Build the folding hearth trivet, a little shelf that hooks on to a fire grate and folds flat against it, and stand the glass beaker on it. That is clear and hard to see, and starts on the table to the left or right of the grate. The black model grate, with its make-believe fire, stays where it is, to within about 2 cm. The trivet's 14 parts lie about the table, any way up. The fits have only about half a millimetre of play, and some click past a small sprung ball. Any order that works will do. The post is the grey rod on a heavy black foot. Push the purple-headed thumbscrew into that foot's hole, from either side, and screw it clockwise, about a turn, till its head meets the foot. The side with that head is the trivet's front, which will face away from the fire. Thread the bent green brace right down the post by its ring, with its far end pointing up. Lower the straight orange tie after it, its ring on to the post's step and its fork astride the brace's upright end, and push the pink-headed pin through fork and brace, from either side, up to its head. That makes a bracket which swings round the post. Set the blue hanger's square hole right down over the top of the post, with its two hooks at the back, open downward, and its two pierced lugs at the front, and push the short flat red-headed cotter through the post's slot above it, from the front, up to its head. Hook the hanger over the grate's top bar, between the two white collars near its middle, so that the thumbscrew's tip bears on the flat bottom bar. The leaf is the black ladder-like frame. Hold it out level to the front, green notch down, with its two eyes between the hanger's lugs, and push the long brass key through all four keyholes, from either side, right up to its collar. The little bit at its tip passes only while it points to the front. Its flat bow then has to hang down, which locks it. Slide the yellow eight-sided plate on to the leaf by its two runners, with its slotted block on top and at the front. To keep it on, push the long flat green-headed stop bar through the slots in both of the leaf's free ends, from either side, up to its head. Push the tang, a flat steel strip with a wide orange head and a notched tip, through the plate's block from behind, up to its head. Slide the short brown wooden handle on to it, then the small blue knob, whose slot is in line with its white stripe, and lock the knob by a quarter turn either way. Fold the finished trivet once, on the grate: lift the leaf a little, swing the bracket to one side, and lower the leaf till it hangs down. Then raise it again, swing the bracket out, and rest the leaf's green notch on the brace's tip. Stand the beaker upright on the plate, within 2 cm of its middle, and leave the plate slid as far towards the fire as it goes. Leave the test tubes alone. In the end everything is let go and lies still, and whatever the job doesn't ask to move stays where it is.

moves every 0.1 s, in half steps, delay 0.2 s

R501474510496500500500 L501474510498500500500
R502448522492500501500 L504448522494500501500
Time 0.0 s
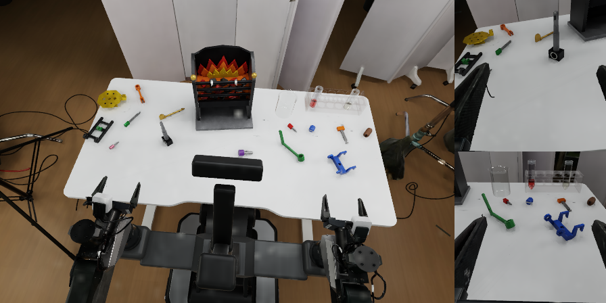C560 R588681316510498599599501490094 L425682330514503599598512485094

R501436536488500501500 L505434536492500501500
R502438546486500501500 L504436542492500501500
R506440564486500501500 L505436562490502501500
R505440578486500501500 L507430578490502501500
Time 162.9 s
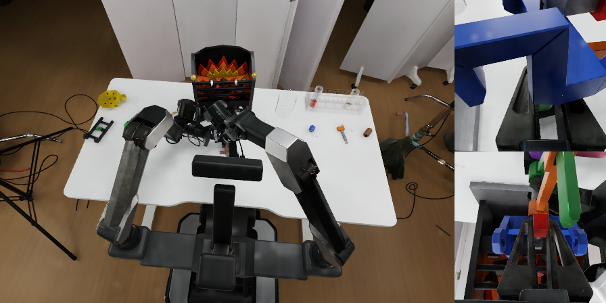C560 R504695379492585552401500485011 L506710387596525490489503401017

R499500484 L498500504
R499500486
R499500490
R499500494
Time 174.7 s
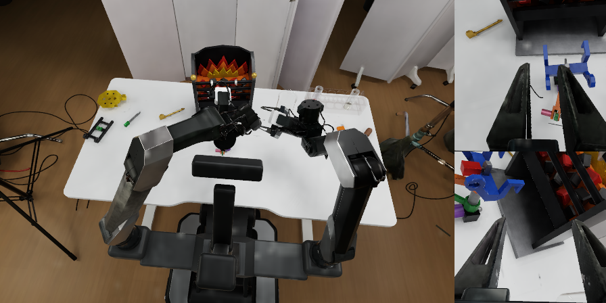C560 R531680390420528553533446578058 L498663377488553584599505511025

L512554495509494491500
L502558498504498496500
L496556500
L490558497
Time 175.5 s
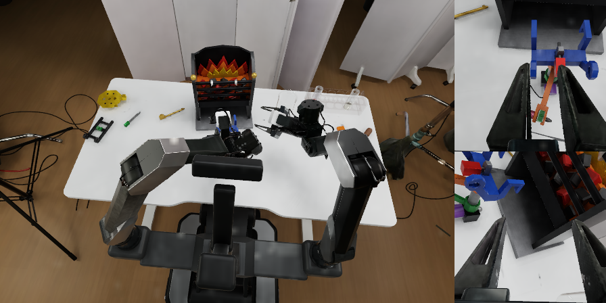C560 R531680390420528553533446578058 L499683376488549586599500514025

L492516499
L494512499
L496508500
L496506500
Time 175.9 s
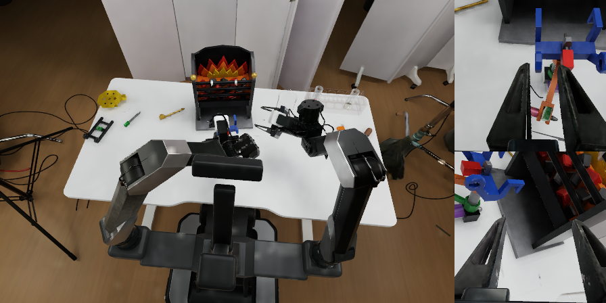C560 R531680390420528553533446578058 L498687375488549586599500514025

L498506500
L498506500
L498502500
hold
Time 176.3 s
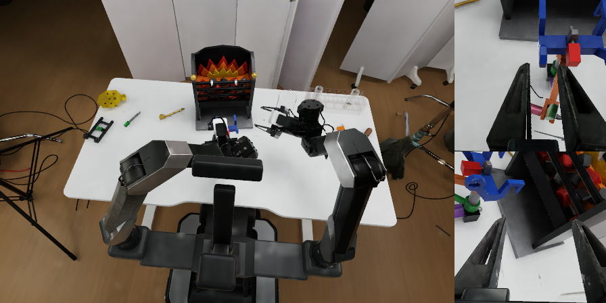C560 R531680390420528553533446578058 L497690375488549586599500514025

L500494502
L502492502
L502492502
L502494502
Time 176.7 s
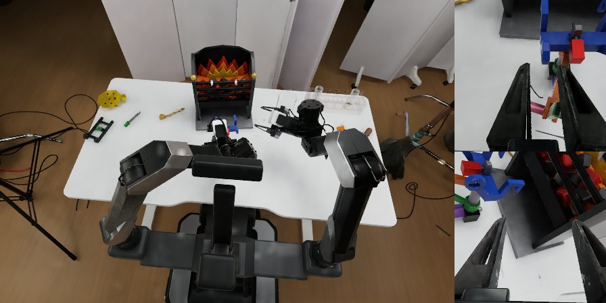C560 R531680390420528553533446578058 L497690375488549586599500514025

L500496502
hold
hold
hold
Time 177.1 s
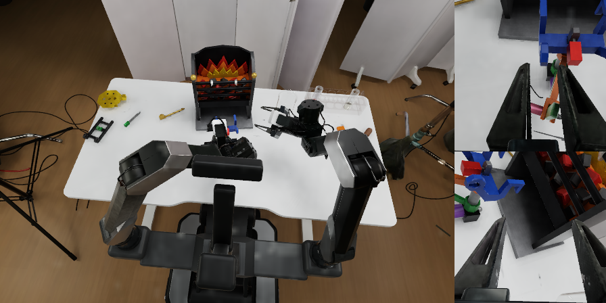C560 R531680390420528553533446578058 L497690375489549586599499514025

hold
L499506512
L498512520498500504500
L496518522
L496518520
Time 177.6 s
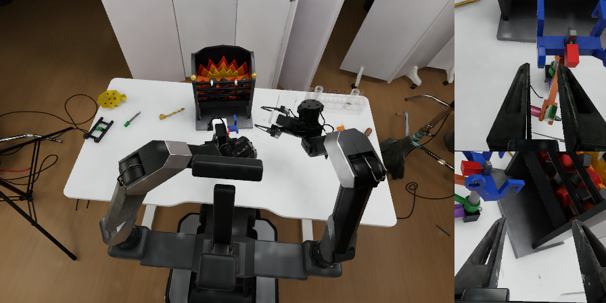C560 R531680390420528553533446578058 L497690377488548587599500513025

L497514516
L495512514
L497514514
L497514514
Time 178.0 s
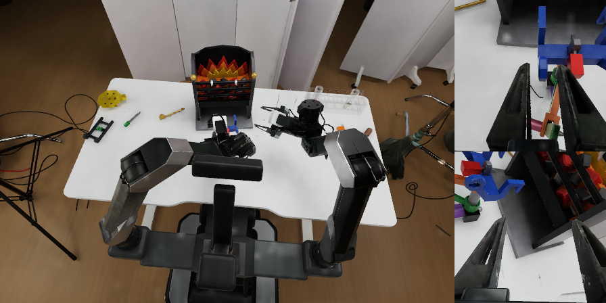C560 R531680390420528553533446578058 L497691380488548587599500514025

L497514514
L497510508
L496508504
L498506500498502502475
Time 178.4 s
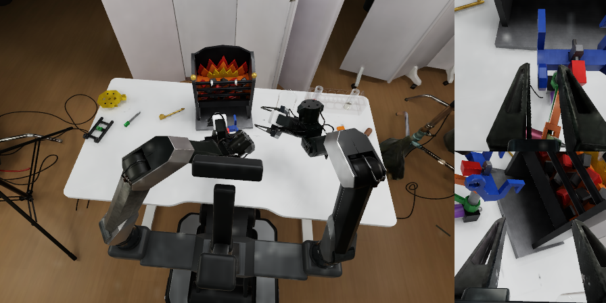C560 R531680390420528553533446578058 L497692382488548587599500514025

L498506500498502502475
L498504500500500500489
L498504500498500500494
L498504500498500500494
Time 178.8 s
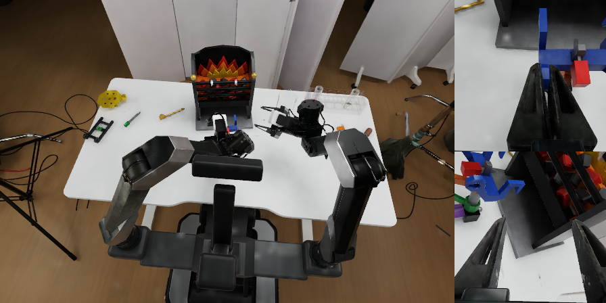C560 R531680390420528553533446578058 L496693382488548587599501513007

L500502502500500500494
hold
hold
hold
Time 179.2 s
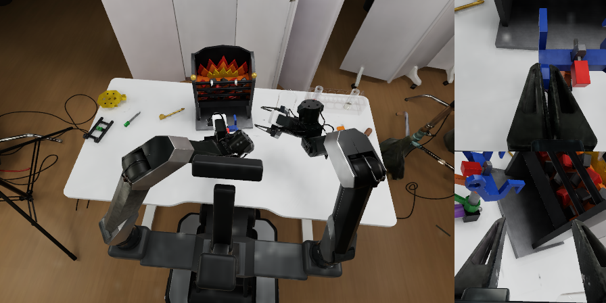C560 R531680390420528553533446578058 L496693382488549586599501513007

hold
L499472508
L497444516500502498494
L496414541500504496494
L493388559503504494494
L494372573507502487494
L494374573505502488494
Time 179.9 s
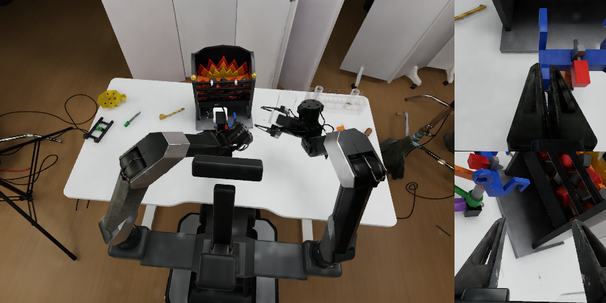C560 R531680390420528553533446578058 L495683389490554584600506508007

L494392563503502492494
L495406555505502492494
L499438530507500493494
L499460512507498493494
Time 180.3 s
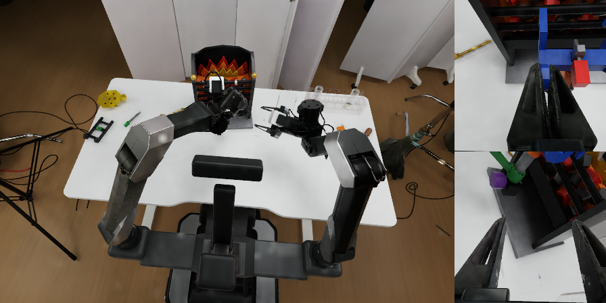C560 R531680390420528553533446578058 L494669399493555583600505505007

L500476502506500495494
L502476502506500495494
L504474500507500493494
L502472500507500493494
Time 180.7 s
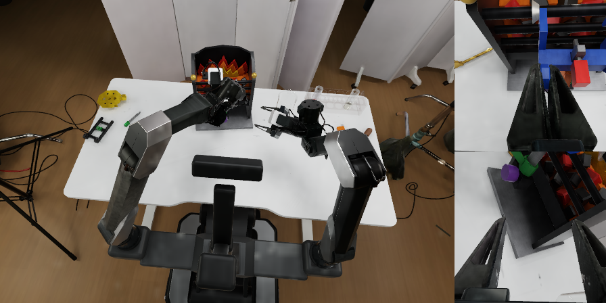C560 R531680390420528553533446578058 L494667401493555583600504505007

L500478500506500495494
L500486500
L502492500
L500494500
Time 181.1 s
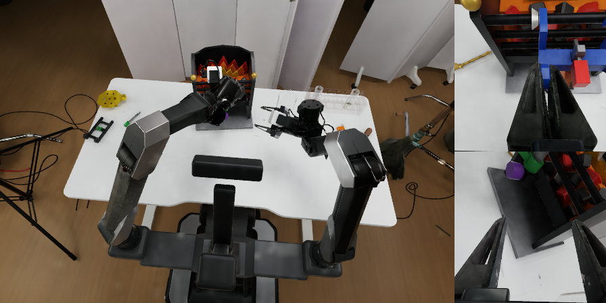C560 R531680390420528553533446578058 L494664401494553584600502505007

hold
hold
hold
hold
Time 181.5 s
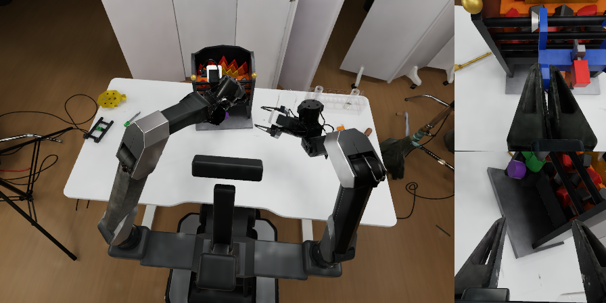C560 R531681390420528553533446578058 L494664401495553585600502505007

hold
L499498510504498500494
L499498516506498499494
L499500514
L497506514
L498508518
L500506520
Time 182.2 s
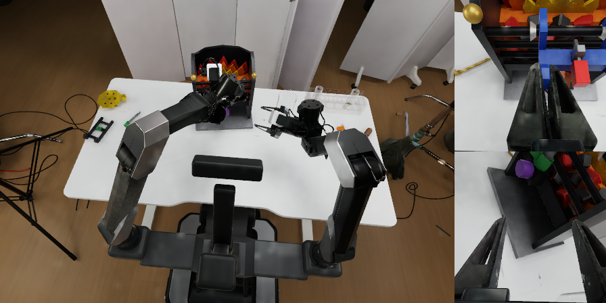C560 R531680390420528553533446578058 L494662404494550586600501506007

L500506518
L501506512
L501506506
L500506502
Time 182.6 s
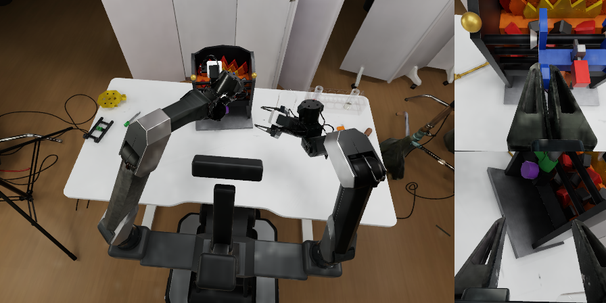C560 R531680390420528553533446578058 L494662406494550586600501506007

L500506500
L500504500
L500504502
hold
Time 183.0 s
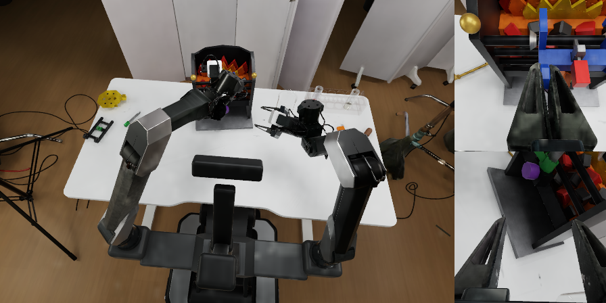C560 R531681390420528553533446578058 L494663406494550586600501506007

hold
hold
hold
L498504500
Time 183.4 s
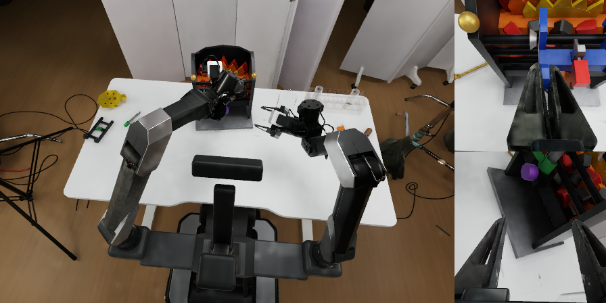C560 R531680390420528553533446578058 L494663406494551586600501506007

L496510502500498498494
L496510500
L498504500
L500502500
L500504498502500498494
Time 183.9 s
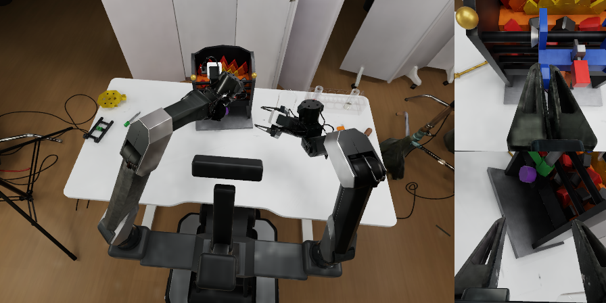C560 R531681390420528553533446578058 L494665407494551586600501507007

L500508498
L500510498
L500506498
hold
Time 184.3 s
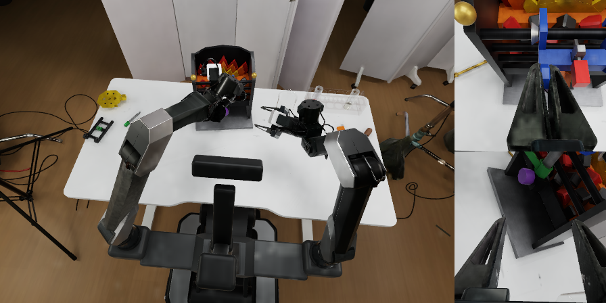C560 R531680390420528553533446578058 L493667407494551586600501507007

hold
hold
hold
hold
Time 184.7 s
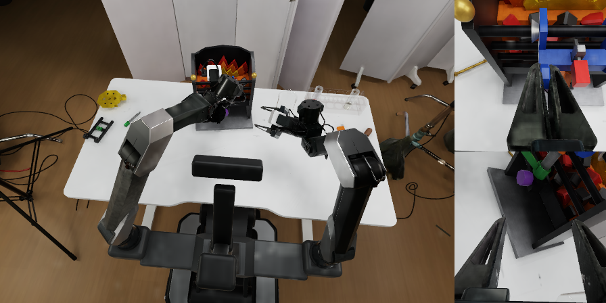C560 R531681390420528553533446578058 L493667407494551586600501506007

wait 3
L500504500502500500494
L502508500504500502494
L500512500
L502516500502502502494
L502510500
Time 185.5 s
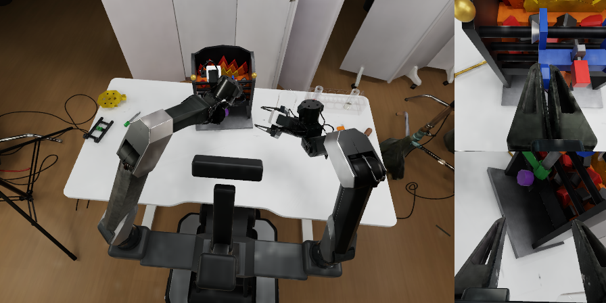C560 R531681390420528553533446578058 L493668407494549587600500507007

L500506498
hold
hold
L502500500500500500517
